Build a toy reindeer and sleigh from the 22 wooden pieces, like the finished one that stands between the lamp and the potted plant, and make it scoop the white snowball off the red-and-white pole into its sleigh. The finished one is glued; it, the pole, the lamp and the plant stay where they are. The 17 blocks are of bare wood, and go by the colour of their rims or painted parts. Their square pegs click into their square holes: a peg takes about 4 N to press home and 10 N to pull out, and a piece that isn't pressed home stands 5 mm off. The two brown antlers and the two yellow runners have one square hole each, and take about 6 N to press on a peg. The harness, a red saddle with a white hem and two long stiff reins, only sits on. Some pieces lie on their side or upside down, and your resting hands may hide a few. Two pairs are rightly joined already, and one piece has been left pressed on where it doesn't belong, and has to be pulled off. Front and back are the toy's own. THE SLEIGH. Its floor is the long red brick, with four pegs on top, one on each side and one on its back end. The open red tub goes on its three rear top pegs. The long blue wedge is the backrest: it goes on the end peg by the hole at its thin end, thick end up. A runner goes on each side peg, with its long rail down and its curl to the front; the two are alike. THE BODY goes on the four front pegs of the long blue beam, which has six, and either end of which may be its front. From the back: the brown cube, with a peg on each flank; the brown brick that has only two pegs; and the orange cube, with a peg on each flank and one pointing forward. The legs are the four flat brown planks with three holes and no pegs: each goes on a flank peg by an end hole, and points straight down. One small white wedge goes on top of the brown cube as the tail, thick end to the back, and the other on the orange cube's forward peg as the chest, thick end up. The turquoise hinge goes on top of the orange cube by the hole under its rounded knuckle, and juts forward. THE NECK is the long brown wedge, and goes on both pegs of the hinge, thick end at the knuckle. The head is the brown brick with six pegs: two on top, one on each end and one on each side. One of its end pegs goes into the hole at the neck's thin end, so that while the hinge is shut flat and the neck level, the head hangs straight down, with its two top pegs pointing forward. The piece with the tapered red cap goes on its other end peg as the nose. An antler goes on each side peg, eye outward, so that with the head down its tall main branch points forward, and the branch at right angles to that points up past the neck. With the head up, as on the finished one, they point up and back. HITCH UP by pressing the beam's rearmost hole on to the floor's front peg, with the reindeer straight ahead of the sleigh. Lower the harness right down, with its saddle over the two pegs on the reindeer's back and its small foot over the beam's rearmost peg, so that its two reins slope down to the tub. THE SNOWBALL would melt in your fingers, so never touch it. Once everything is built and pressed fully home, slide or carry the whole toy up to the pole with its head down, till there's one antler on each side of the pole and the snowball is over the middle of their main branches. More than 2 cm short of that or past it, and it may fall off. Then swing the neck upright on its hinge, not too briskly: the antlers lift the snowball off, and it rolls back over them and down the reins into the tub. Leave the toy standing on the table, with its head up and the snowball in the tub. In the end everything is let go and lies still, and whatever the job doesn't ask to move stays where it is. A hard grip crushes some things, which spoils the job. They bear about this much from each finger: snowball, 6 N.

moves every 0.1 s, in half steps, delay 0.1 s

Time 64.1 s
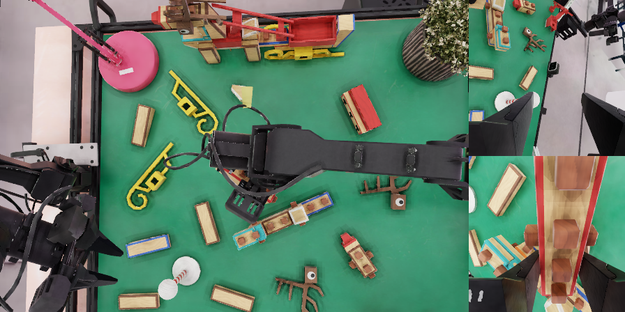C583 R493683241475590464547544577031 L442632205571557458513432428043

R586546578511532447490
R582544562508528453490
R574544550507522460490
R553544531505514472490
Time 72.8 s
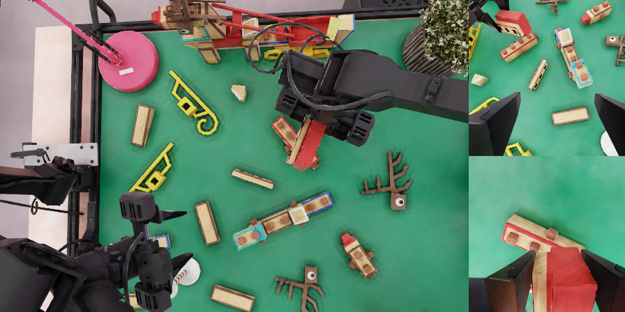C583 R519685268473595484586517452042 L467648218559577524507525403068

R450464421462562494490 L551526528567518524500
R457462419460562490490 L549526527568516527500
R460464419457560487490 L549526524566516529500
R466466428461552486490 L545526522556514528500
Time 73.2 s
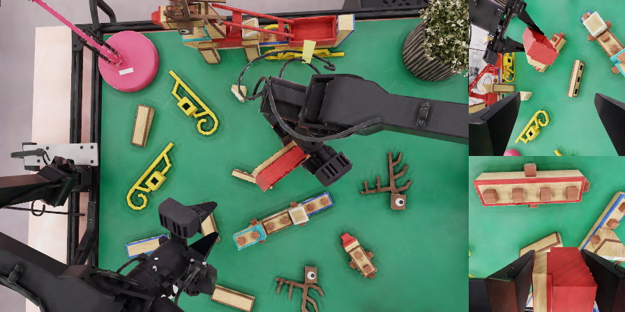C583 R510678252469591473557495418042 L476655224551569552487566426068

R472470433465544484490 L540524518549514527500
R480474446471534487490 L533522520537510518500
R486480454476528488490 L528522520529508516500
R493490475486514492490 L516512512516504509500
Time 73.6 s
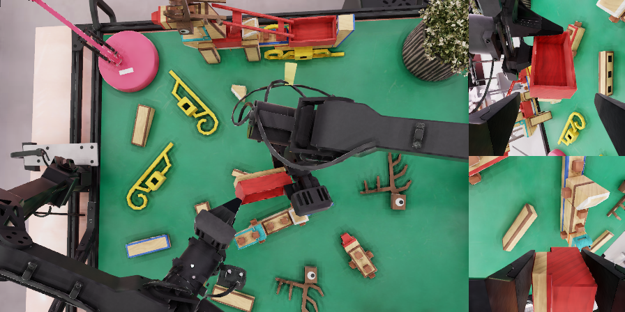C583 R505672240469587463529472409042 L483660229546557568470582451068

R498498493496506496490 L504504504506502503500
hold
hold
hold
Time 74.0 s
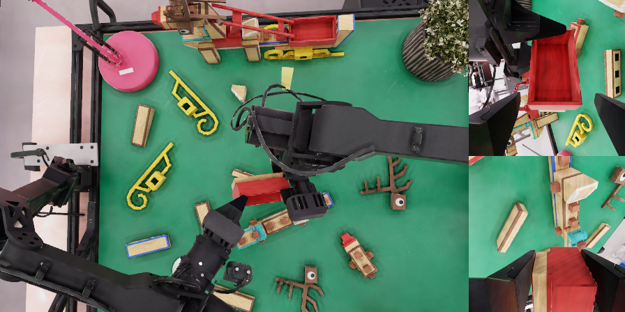C583 R505672238469587461525468409042 L485661230546555570468583455068

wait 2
L508506512
L514512526501498499500
L518520533
L518522530
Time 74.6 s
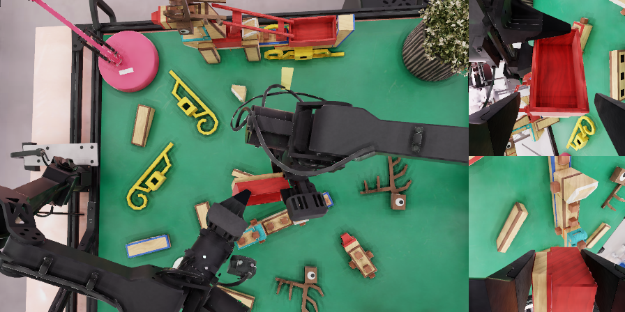C583 R505672238469587461525468409042 L487663234546555570469584455068

L514520524
L509514517
L506510508
L503506506
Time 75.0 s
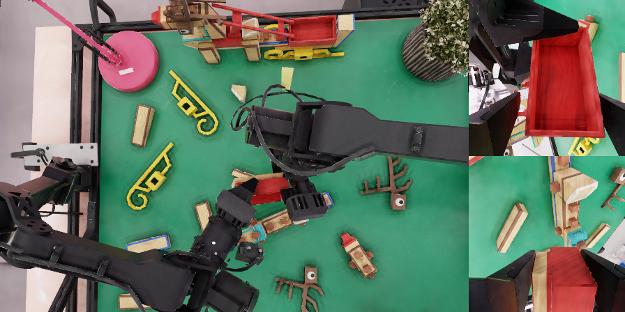C583 R505672238469587461525468409042 L489666238546554570469584455068

L500504503500502500470
L500502500500502500470
L500502500499500501481
L501502501499500501486
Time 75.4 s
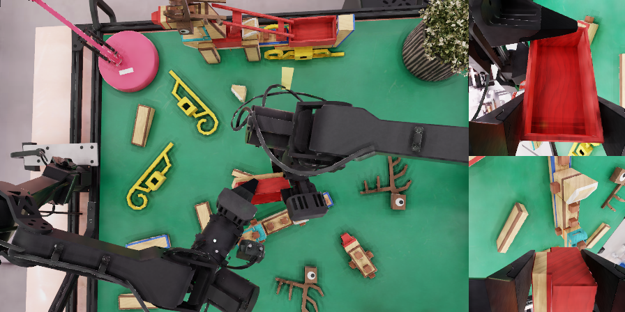C583 R505672238469587461524468409042 L489667238546555570469584455052

L500500500500500500486
L500502500501500501486
hold
hold
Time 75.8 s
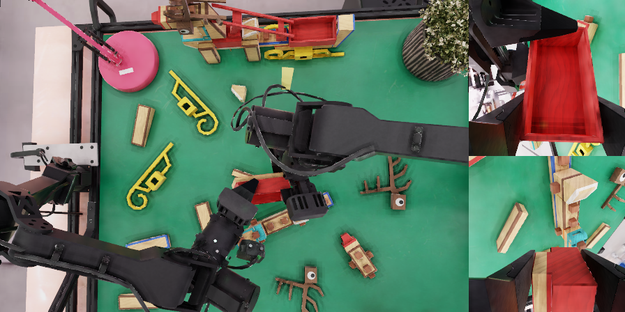C583 R505672238469587461525468409042 L490667238546555570468584455052

hold
hold
R500500500500500500514
R500498500500500500514
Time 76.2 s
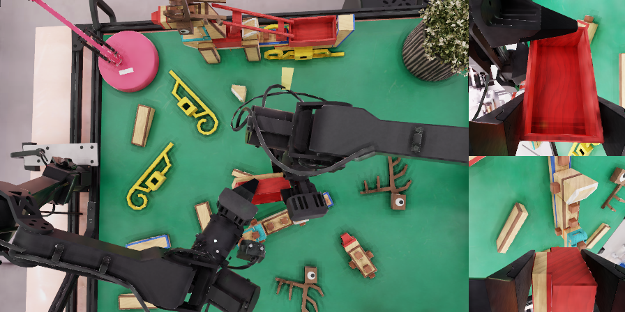C583 R505672238469587461525468408043 L490667238546555570468584455052

R499500499500500500511
hold
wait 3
R510476515
R521454528503500503500
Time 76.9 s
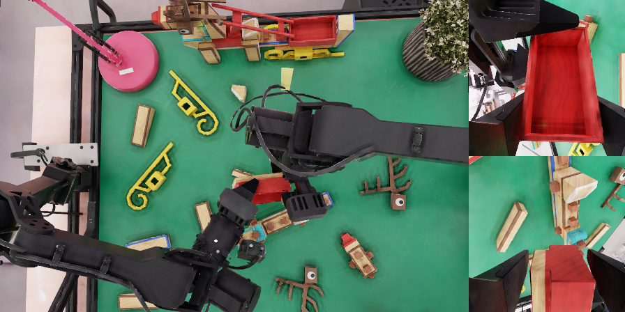C583 R505671238469587461524468408054 L490667238546555570468584455052

R541470538524506512500
R559498536543512521500
R566522537551520528500 L506482505493502507490
R569530537548522531500 L513466509485502513490
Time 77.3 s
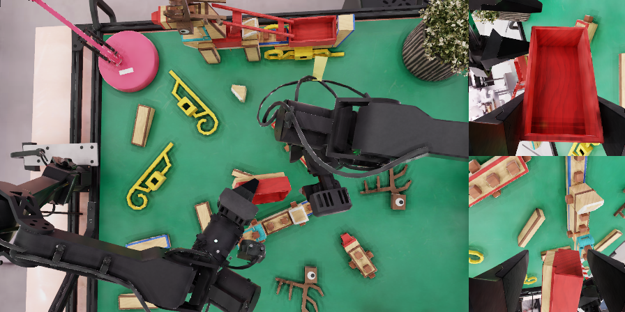C583 R514667245459589480522489403054 L490666238545555570468583455052

R566532534541522530500 L523492519470508524490
R562530533535522527500 L529528527456512533490
R550524525526518522500 L534558528443518535490
R543522518519514518500 L533562526439520531490
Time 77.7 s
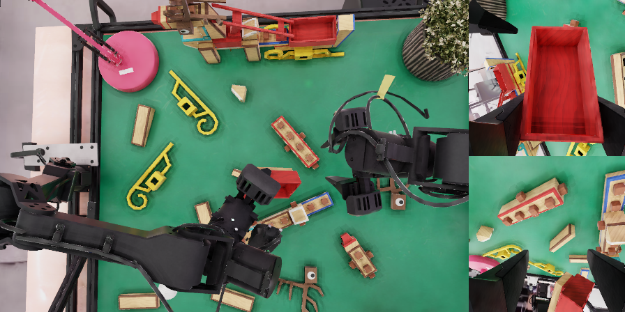C583 R528674251440579513505521402054 L494668243535581547448559438052

R524510512510508510500 L536560523436522519490
R507504504503504503500 L536554523434524512490
L538544524432526502490
L538534527433526495490
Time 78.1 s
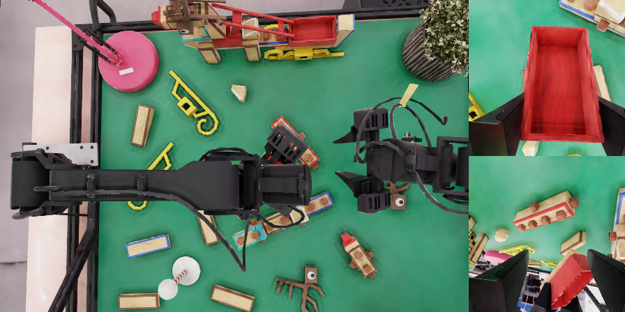C583 R531675253437576519501525403054 L501677247530595507435526428052

L535524536436526484490
L534516543438524475490
L527522544448520471490
L523528546456514468490
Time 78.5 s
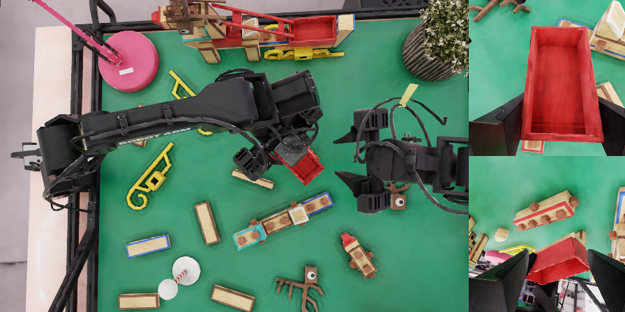C583 R531675253437575519501525403054 L507682255538584461425503433052

L512540531472508477490
L503548517484504488490
L499534504496502496490
L500512500
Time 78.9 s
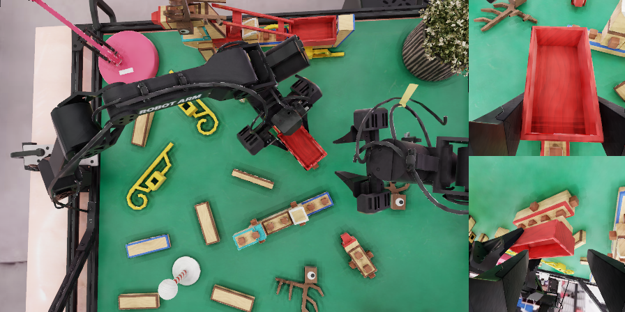C583 R531675253437575519501525403054 L510690261546570446423502437052

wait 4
L500502500
L499506501501500499490
L497508500
L497508500
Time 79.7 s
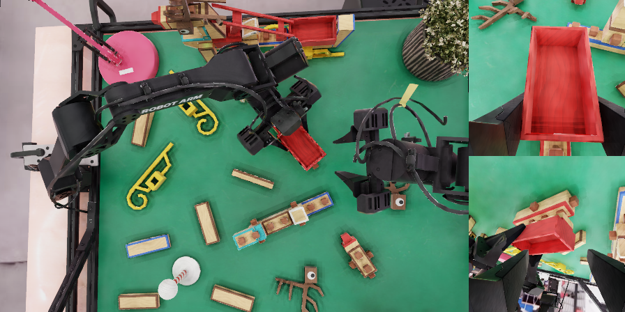C583 R531675253437575519501525403054 L509691261547570445423502437052

L500506500
L500508500
L501506501
L500508500
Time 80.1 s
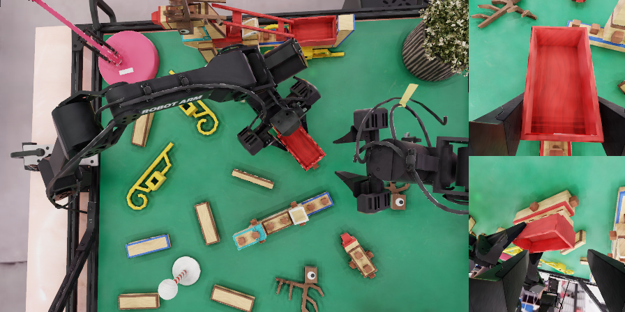C583 R531675253437575519501525403054 L509692261547570446423503437052

L500510500
L500512500
L499512501
L499510501500500503490
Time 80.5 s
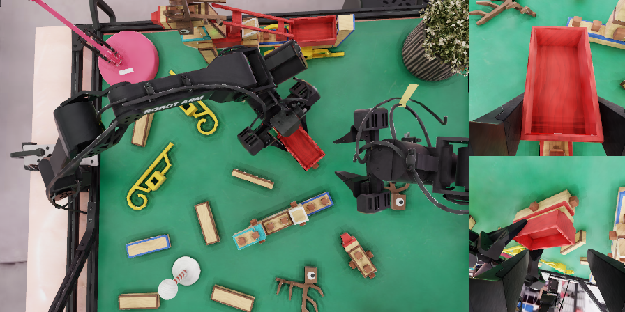C583 R531675253437575519501525403054 L509693261547570446423503437052

L497512503502500504490
L497512503
L496514502503500503490
L494516503503500506490
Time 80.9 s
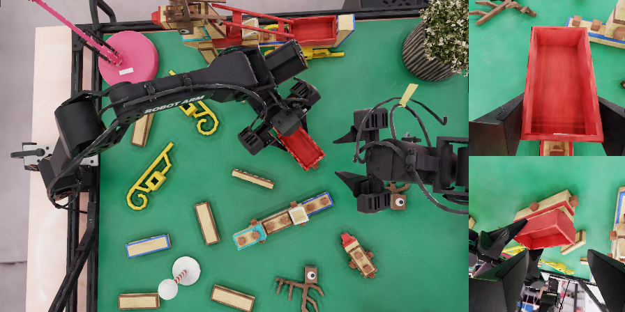C583 R531675253437575519501525403054 L509694261547570446422503437052

L494520500
L496520502
L496522502
L494524503
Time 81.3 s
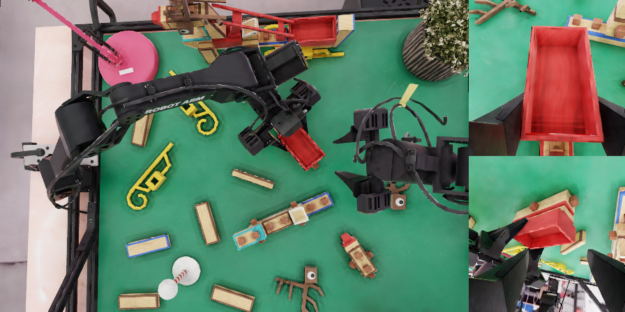C583 R531675253437575519501525403054 L510694261546570446422503437052

L493524502503498506490
L492524503502498507490
L500500500500500500490
L500500500
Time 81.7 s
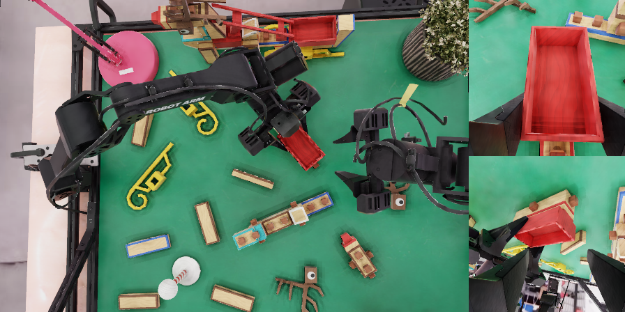C583 R531675253437575519501525403054 L509695261547570446422504437052

L497506500
L496508502
L501494499499500499490
L505478494494500495490
L506482497496500496490
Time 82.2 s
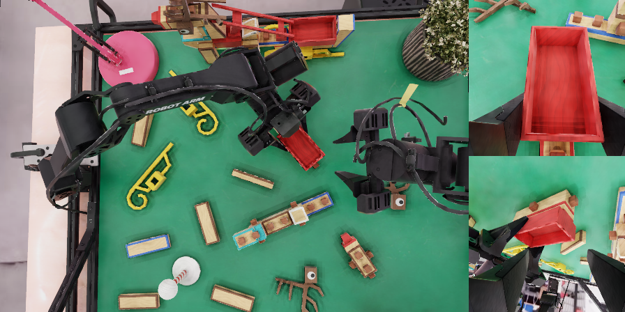C583 R531675253437575519501525403054 L510695261547570446422504437052

L503492500
hold
hold
hold
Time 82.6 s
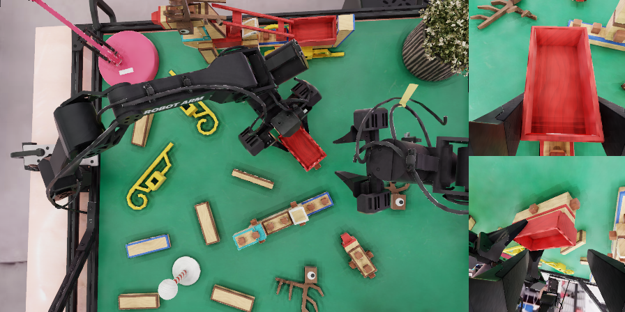C583 R531675253437575519501525403054 L510693260548569445422504437052

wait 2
L500498500
L500494500499500501490
L500498500
L500502500
L499510501
L496510502500500503490
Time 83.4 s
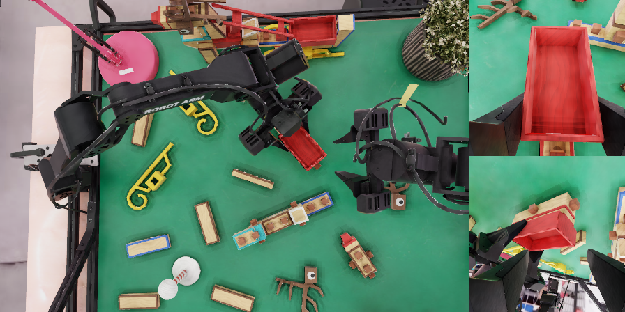C583 R531675253437575519501525403054 L510693261547569445422503437052

L494508500
hold
L496500502
L497498500
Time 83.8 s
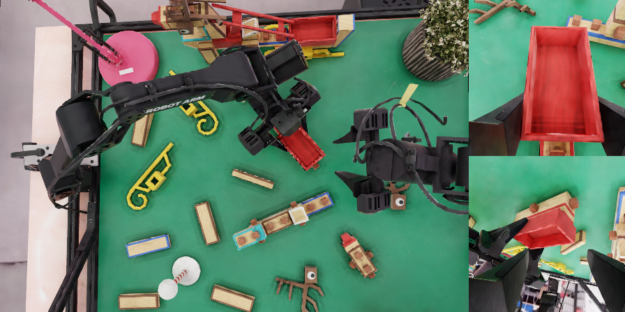C583 R531675253437575519501525403054 L509694261546570445422502437052

L496500502
L496498502
L497498500
L501500499
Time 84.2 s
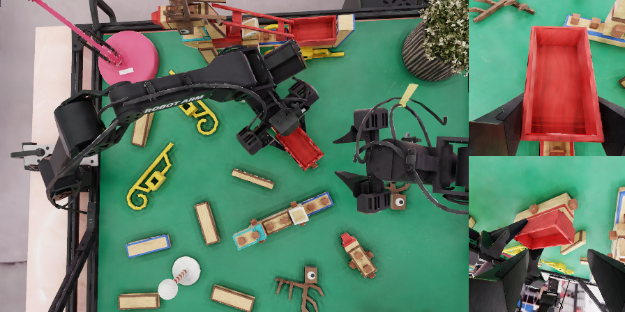C583 R531675253437575519501525403054 L509694261546570445422502437052

L503500500
L503498500
L503500500
hold
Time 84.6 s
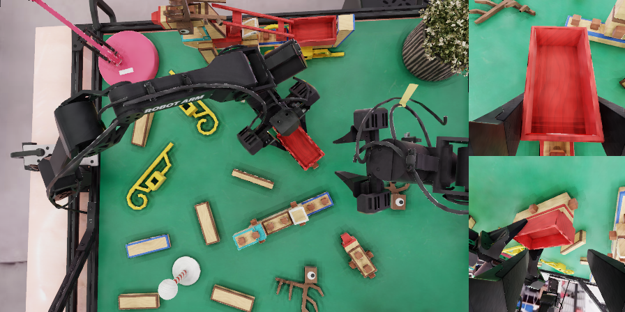C583 R531675253437575519501525403054 L509694261546570445422502437052

L501500499499500499490
hold
L500504500
L499506501
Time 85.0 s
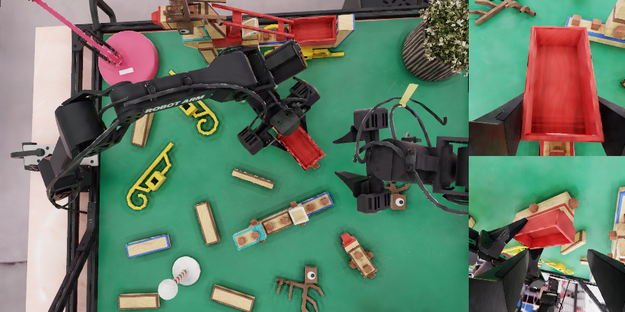C583 R531675253437575519501525403054 L509694261547569445422503437052

L499508501501500501490
L500508500
L499508501503498503490
L497510500
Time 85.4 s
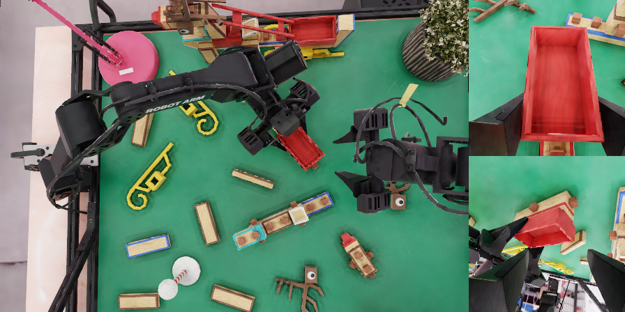C583 R531675253437575519501525403054 L509695261546570445422503437052

L496512502
L496514502500500503490
L496516502
L497516500
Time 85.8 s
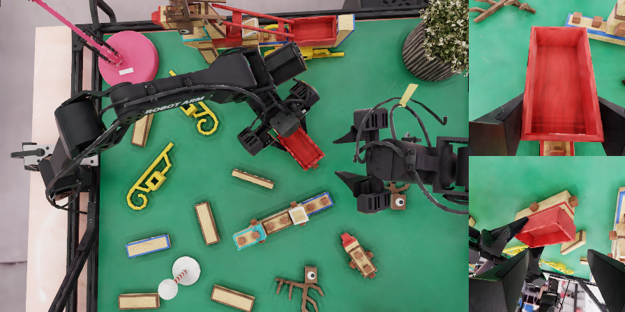C583 R531675253437575519501525403054 L509695261547570446422503437052

L497520500
L496522502500500506490
L494522500502498507490
L500500500500500500490
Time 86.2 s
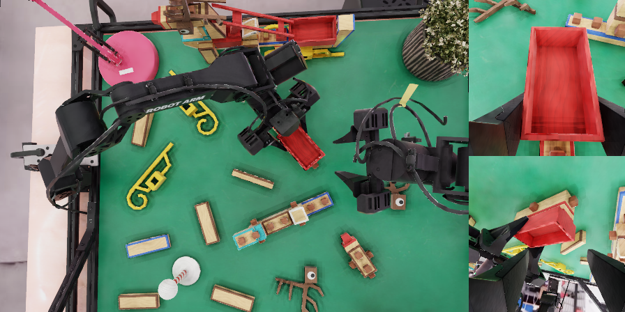C583 R531675253437575519501525403054 L509695261547569445422503437052

hold
L500504500
L497506500
L503492497499500499490
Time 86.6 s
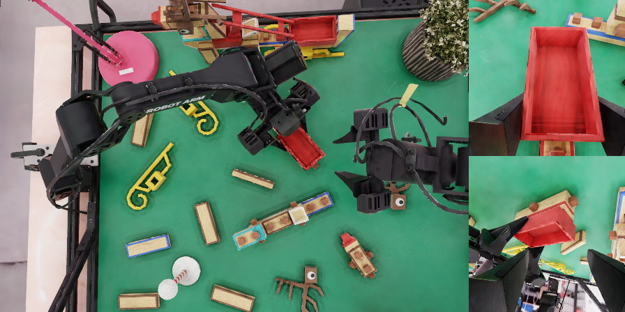C583 R531675253437575519501525403054 L509695261547570445422503437052

L507478496496502493490
L507482496496502493490
L503492497
hold
hold
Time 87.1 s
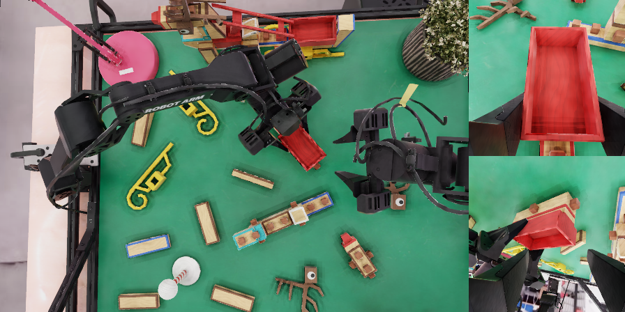C583 R531675253437575519501525403054 L510693260548568444422503437052

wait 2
L501500499501500501490
L501500499503500503490
L501504501503500506490
L500506503500500508490
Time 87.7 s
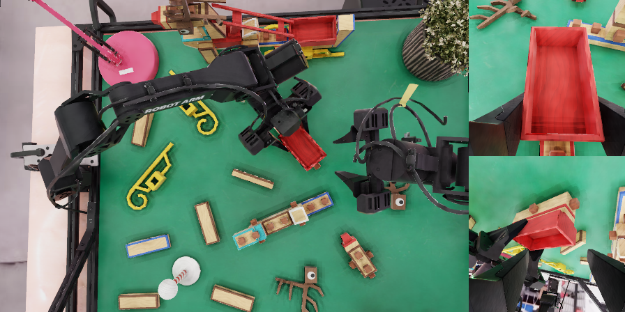C583 R531675253437575519501525403054 L510693261547569445422503437052

L499508501503498506490
L497510500506498503490
L496510502506500500490
L496508502506500497490
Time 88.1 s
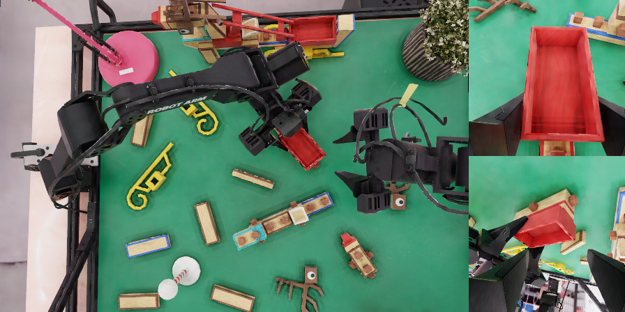C583 R531675253437575519501525403054 L510695261546571447422503437052

L496512502501500499490
L497514503496500502490
L497516503496498504490
L499516501497498506490
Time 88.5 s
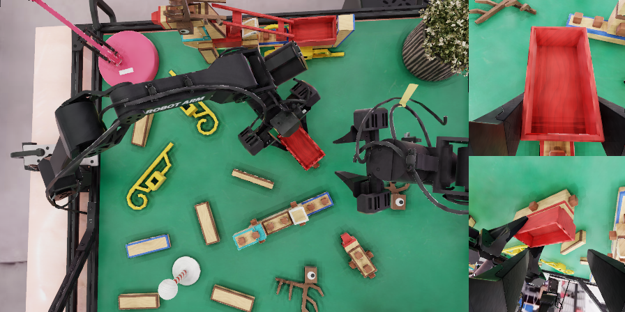C583 R531675253437575519501525403054 L510695261547569446422504437052

L497518500502500507490
L496518499507500507490
L496520499510500507490
L494524497509500508490
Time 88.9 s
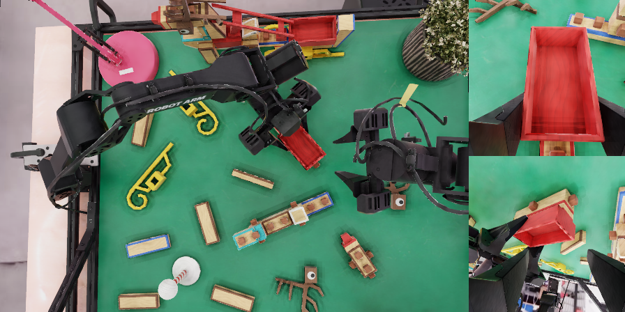C583 R531675253437575519501525403054 L510695261547570446422504437052

L500500500500500500490
L500500500500500500490
L497506500
L497508500
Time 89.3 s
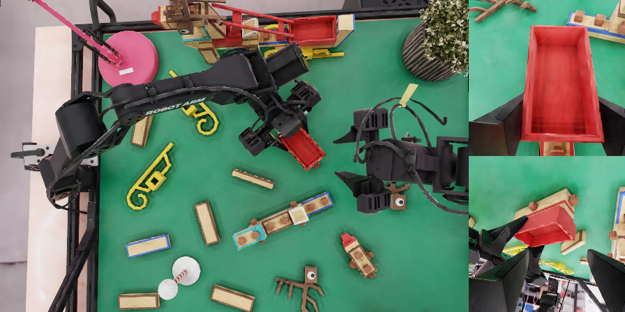C583 R531675253437575519501525403054 L510695261547571448422505437052

L503490497497500497490
L507474496494502492490
L506482497
L501490499
hold
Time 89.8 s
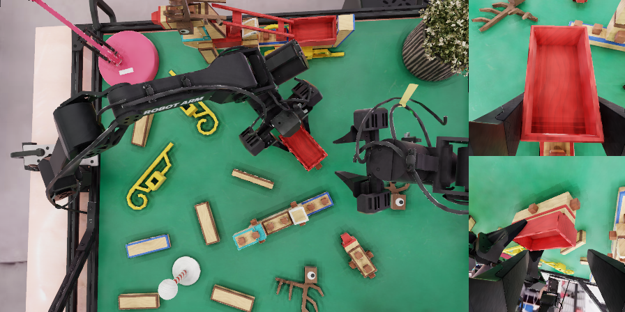C583 R531675253437575519501525403054 L511692261548569446422506437052

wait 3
L500498500
L500496500
L499490501
L496484502
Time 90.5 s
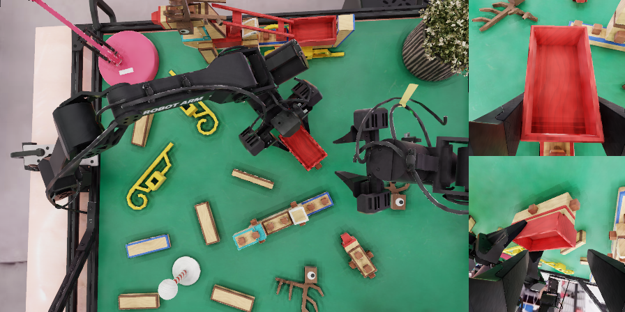C583 R531675253437575519501525403054 L510692260548569446422505438052

L493488502
L492492500
L492498500
L494500500
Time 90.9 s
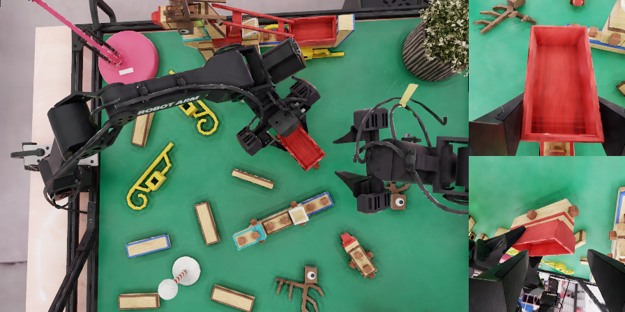C583 R531675253437575519501525403054 L509690260548569446422505438052

L497502500
L500506500
L500506500
L500504500
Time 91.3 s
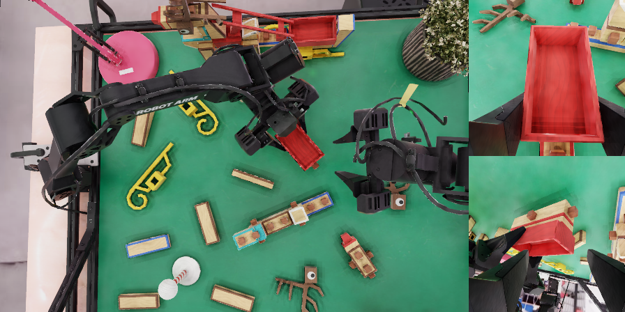C583 R531675253437575519501525403054 L509690261548569446422506438052

hold
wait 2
L500502500500500506490
L499502501500500511490
L501500501500500508490
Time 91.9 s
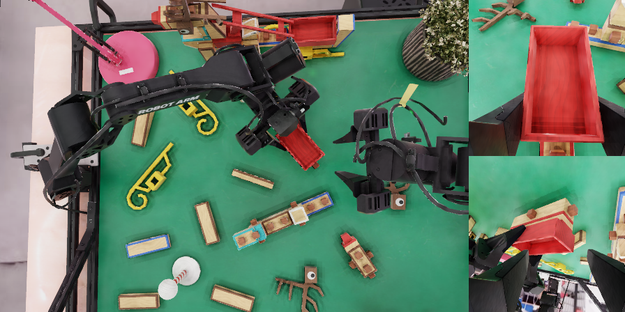C583 R531675253437575519501525403054 L509691261547570446422504437052

L500502500
L500506500
L499508499
L500506500
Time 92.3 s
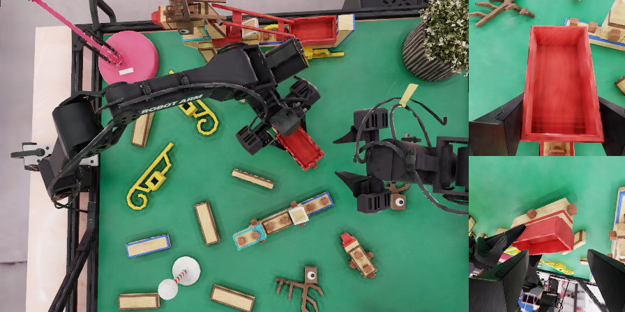C583 R531675253437575519501525403054 L509691261545571446422502438052

L500508500
L500508500
L500510500
L499510499
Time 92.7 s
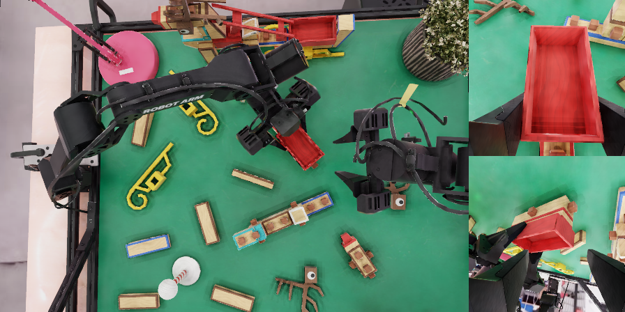C583 R531675253437575519501525403054 L509692261545571446422502438052

L499510499
L497510500501500501490
L499510501502498504490
L497512500
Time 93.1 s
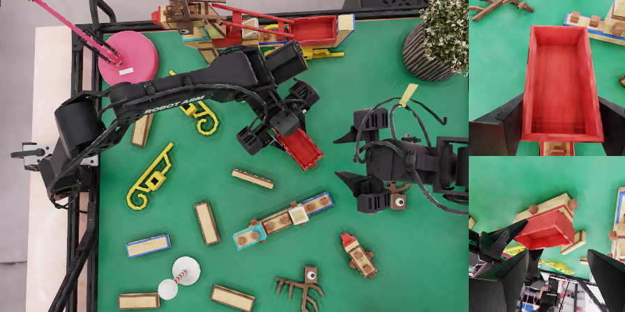C583 R531675253437575519501525403054 L508694261545572447422502437052

L499510501502500504490
L496510502
L497512503502500504490
L496516502
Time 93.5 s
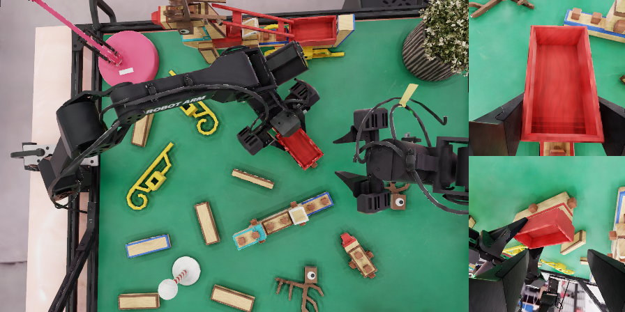C583 R531675253437575519501525403054 L508695261544572447422502437052

L497516500
L496518499
L494520500502498504490
L494522500503498506490
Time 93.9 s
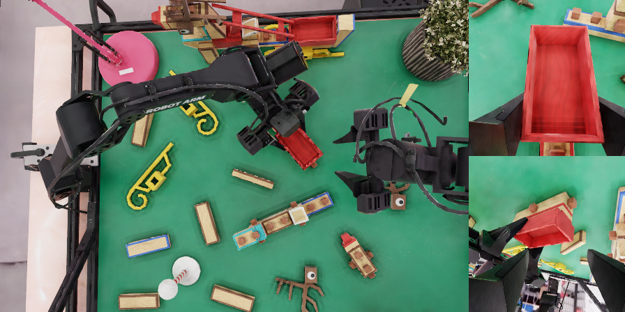C583 R531675253437575519501525403054 L508695261545572447422502437052

L493524502502498507490
L500500500500500500490
L500500500
L496508502
L496508502
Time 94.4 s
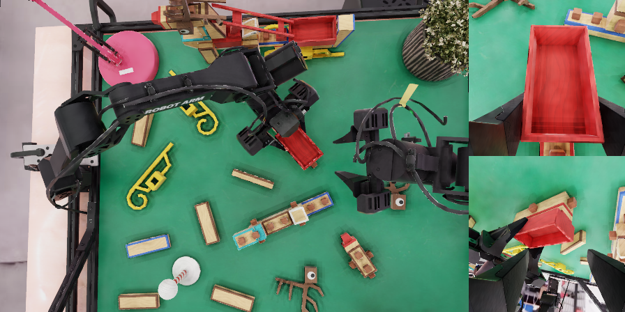C583 R531675253437575519501525403054 L508695261545572447422503437052

L501494499499500499490
L505478494494502495490
L505486494496502496490
L503492497
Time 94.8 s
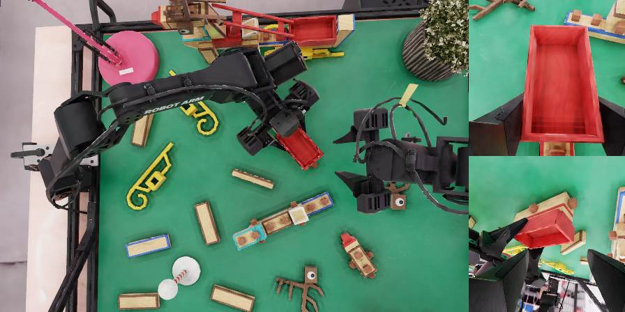C583 R531675253437575519501525403054 L509694261546571446422503437052

hold
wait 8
L501500499501500501490
L501504501500500506490
L500508503500500508490
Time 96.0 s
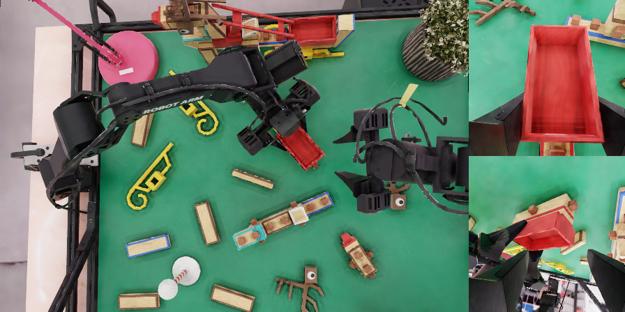C583 R531675253437575519501525403054 L509693261546571446422503437052

L497510500503500506490
L497510500506498503490
L494512500506498500490
L496510502504500496490
